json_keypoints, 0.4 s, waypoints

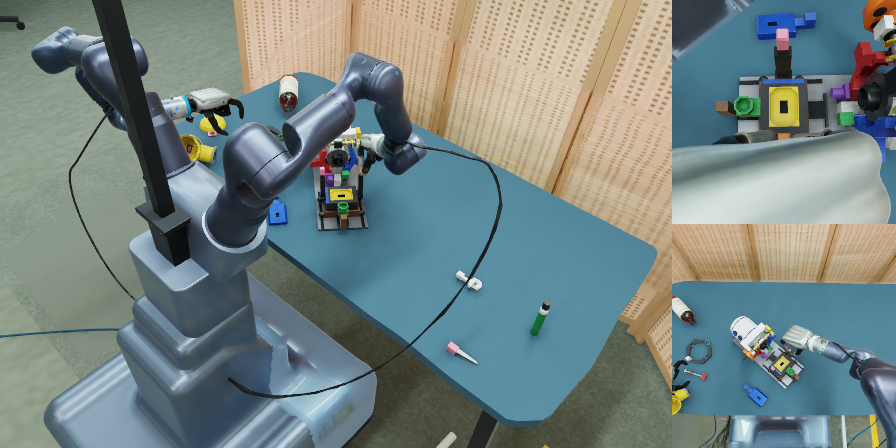R 438 -36 133, -37 32 -87, 66 75 0, 12, tips -9 95 112, -27 107 145, -30 77 98, -43 78 81, -58 81 72. L 338 375 126, 37 -44 -82, 93 13 35, 62, tips -1 82 130, 14 130 150, 17 78 90, 32 83 76, 51 85 69. Camera -399 -758 994, 52 50 -69, 70 -71 1
{"right": {"points": [482.8, -75.2, 237.6, 427.8, -48.1, 133.3, 448.8, -24.3, 133.2], "thumb": [-8.8, 94.8, 112.3], "index": [-26.8, 107.1, 144.5], "middle": [-29.7, 76.6, 97.7], "ring": [-42.8, 78.3, 81.2], "little": [-58.4, 81.0, 72.2]}, "left": {"points": [294.0, 427.7, 224.4, 376.0, 380.0, 140.4, 300.0, 369.2, 112.1], "thumb": [-1.4, 81.8, 130.2], "index": [14.0, 130.3, 150.1], "middle": [16.8, 78.2, 90.4], "ring": [31.8, 83.3, 75.8], "little": [50.5, 85.5, 68.5]}}

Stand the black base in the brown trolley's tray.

{"right": {"points": [481.7, -74.9, 231.5, 430.2, -43.7, 127.2, 443.5, -28.7, 127.0], "thumb": [-8.9, 94.7, 112.4], "index": [-26.8, 107.0, 144.5], "ring": [-42.9, 78.2, 81.4]}, "left": {"points": [294.0, 427.8, 224.4, 375.2, 379.9, 140.1, 300.9, 369.5, 112.4], "thumb": [-1.4, 81.5, 130.5], "index": [13.9, 131.2, 150.1]}}
